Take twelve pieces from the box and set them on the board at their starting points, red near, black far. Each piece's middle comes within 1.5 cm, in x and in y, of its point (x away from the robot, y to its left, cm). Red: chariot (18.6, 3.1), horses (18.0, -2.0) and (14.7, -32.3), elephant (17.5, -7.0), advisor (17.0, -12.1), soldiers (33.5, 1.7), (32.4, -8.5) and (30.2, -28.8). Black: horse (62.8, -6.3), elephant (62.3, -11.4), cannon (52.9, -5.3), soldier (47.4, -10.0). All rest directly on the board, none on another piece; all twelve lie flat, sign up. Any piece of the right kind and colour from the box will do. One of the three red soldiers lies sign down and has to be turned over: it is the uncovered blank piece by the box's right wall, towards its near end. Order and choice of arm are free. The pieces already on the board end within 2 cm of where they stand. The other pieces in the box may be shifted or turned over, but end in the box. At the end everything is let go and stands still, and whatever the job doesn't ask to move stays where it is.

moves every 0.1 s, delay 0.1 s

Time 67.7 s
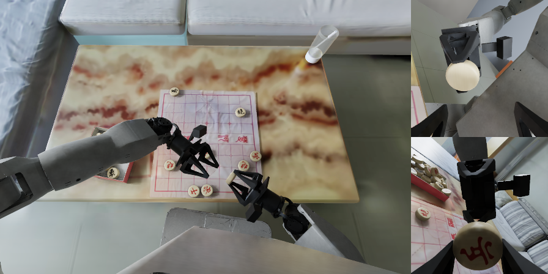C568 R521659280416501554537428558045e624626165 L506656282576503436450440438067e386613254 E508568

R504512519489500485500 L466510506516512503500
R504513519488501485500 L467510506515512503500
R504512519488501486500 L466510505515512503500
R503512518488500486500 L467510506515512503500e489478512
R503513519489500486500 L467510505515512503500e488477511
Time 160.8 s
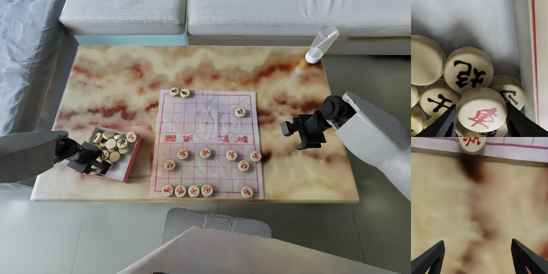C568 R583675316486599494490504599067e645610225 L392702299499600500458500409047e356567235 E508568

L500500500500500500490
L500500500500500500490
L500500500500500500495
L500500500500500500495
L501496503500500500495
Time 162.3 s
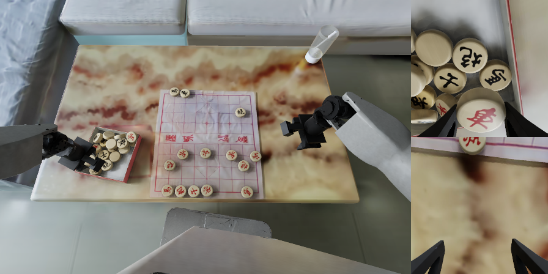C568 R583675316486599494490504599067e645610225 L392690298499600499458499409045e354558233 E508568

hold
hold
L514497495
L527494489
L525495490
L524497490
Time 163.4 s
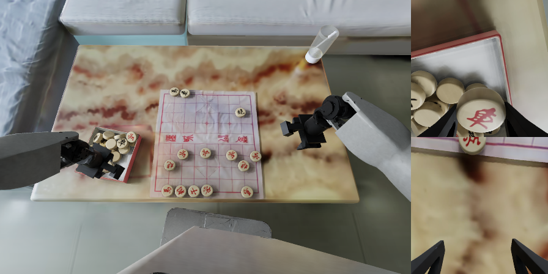C568 R583675316486599494490504599067e645610225 L412687291499600500459500409045e355561234 E508568

L536502483
L536502482
L535502483
L536502483
L536503483
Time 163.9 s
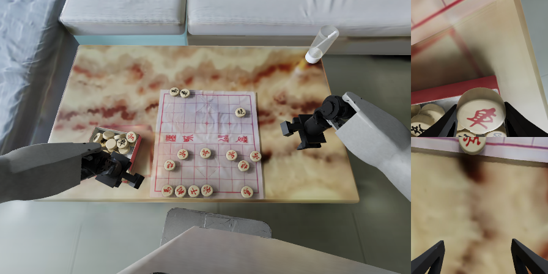C568 R583675316486599494490504599067e645610225 L428688284498600502459501409045e357568235 E508568

L536504482
L536506482
L534506484
L529506486
L524509489501501500500
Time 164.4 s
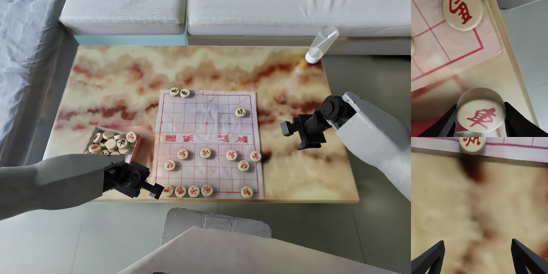C568 R583675316486599494490504599067e645610225 L444690277498600502459501409045e360579238 E508568

L518512492
L514512492
L509509494
L503509497
L499510499
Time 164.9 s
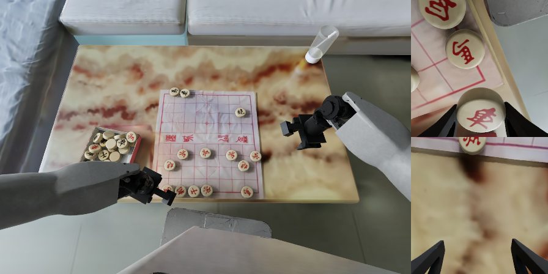C568 R583675316486599494490504599067e645610225 L453693274499600502458502409045e364587239 E508568

L498511499
L499510499
L500507499
L499508499
L499508499
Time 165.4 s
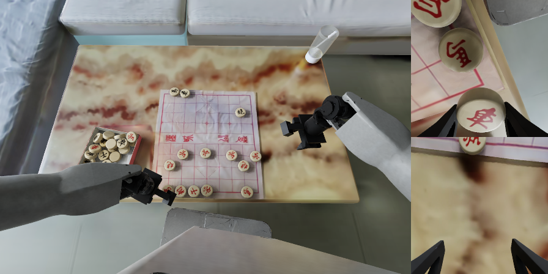C568 R583675316486599494490504599067e645610225 L452697274498600502458501409045e365589239 E508568

L499507499
L499503499
L500502499
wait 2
L500504497
L500506495
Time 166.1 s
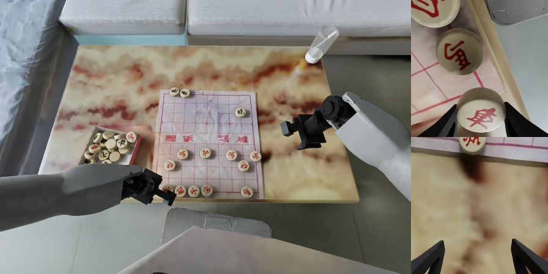C568 R583675316486599494490504599067e645610225 L452699274498600502458501409045e365590239 E508568

L500509495
L500510498
L500509500
L500508500
L500508499
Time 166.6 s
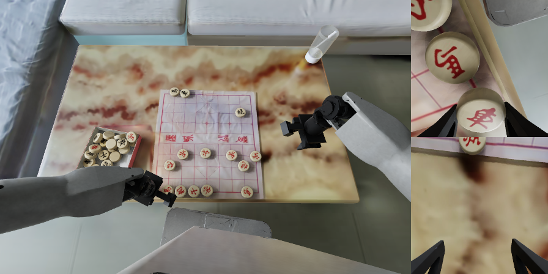C568 R583675316486599494490504599067e645610225 L452703273498600502458501409045e366591238 E508568

L500507498
L501506500
L501506502
L500504502500500500523
L500502501500500500523
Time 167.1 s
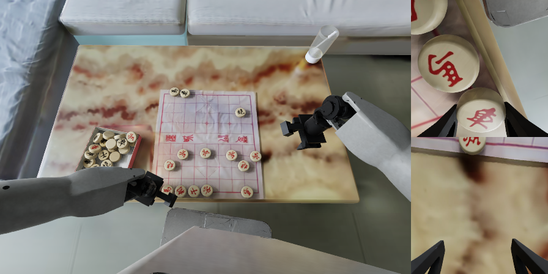C568 R583675316486599494490504599067e645610225 L452705273498600502458501409049e367593238 E508568

L500500500500500500516
hold
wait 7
L500497504
L500493507
L500490505
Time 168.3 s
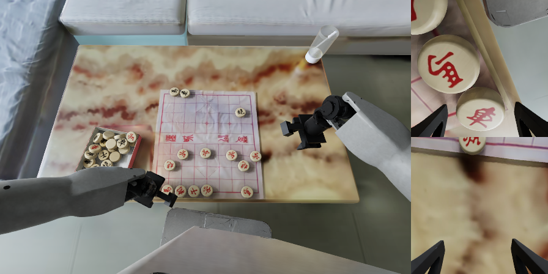C568 R583675316486599494490504599067e645610225 L452706273498600502458501409067e367593238 E508568

L500489503
L499481503500502500500
L498475501500504500500
L491475507500512501500
L482479511500517502500
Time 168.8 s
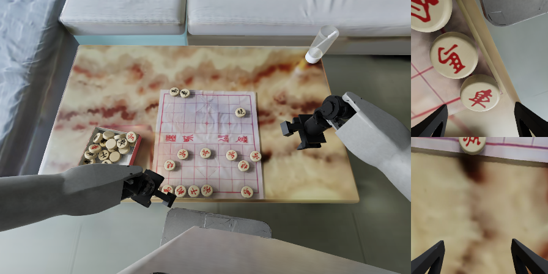C568 R583675316486599494490504599067e645610225 L452698273498600500453500412067e365589239 E508568

L476485515500519502500
L472488515499519502500
L472492514499519503500
L471493515500518503500
L471495515499518503500
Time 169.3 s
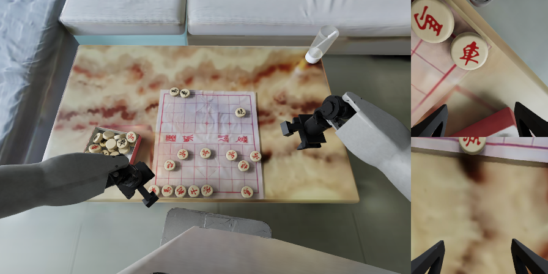C568 R583675316486599494490504599067e645610225 L441692279496600500426497433067e361578239 E508568

L470496515499518503500
L470497516499518503495
L470497515499519502495
L471497515499519502490
L470497515499518503490
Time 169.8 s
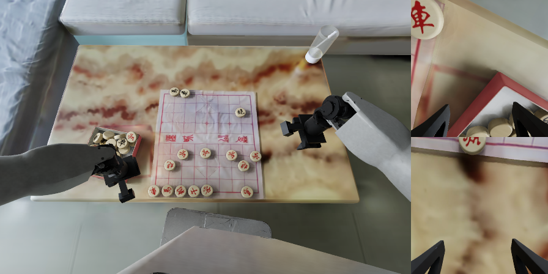C568 R583675316486599494490504599067e645610225 L428690285493600499408493462061e358571238 E508568

L471498514499518503492
L471498514499518502500
L471499514499518502500
L470499514499518503500
L472500514499518503500
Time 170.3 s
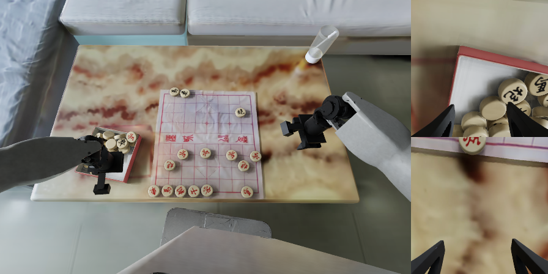C568 R583675316486599494490504599067e645610225 L415689292489599501401489495052e357566237 E508568

L475500511499516502500
L481500508500511502500
L485504506500509502500
L489507504499509501500
L490508503499508501500
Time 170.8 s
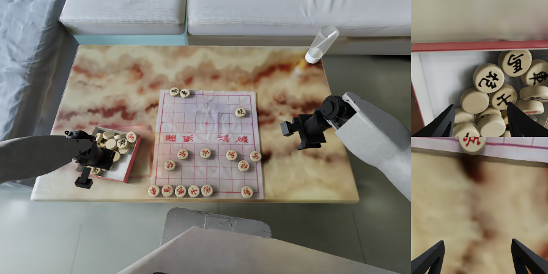C568 R583675316486599494490504599067e645610225 L405690296487599503403486519052e356564236 E508568

L496505502499505500500
L498506502
L499507501
L499508501
L500506500
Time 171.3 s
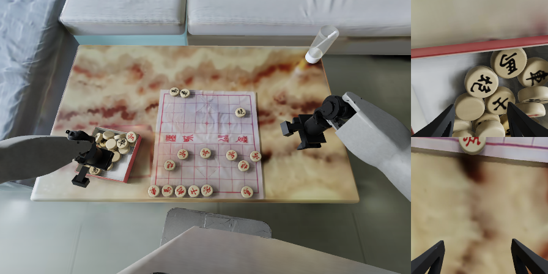C568 R583675316486599494490504599067e645610225 L403693297486599502404486525052e356565237 E508568

L500505501
L499505500
L499504500
L500502500
hold
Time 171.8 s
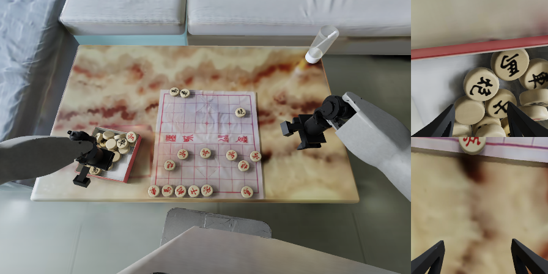C568 R583675316486599494490504599067e645610225 L402695298486599502404486525052e357567237 E508568

hold
L499507500503502500500
L498513498506503500500
L498516496506503499500
L498516494505503499500
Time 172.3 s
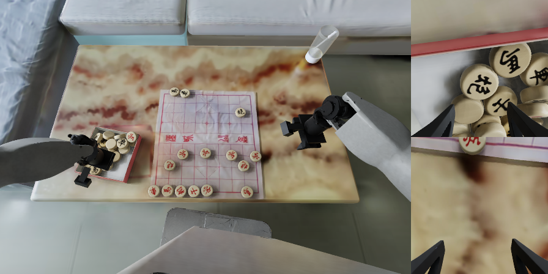C568 R583675316486599494490504599067e645610225 L402697299487599509405485527052e357567237 E508568

L497514499503502500500
L498513501
L500511501
L500509501
L500507500
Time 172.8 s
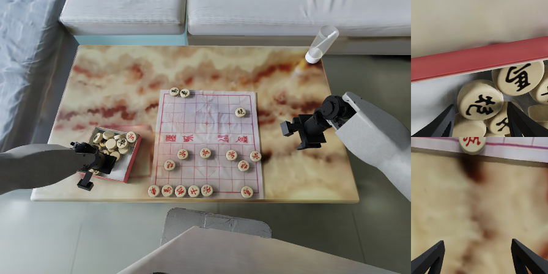C568 R583675316486599494490504599067e645610225 L401704299488598513405484528052e358570238 E508568

L499506501
L500504502
L500503501
hold
hold
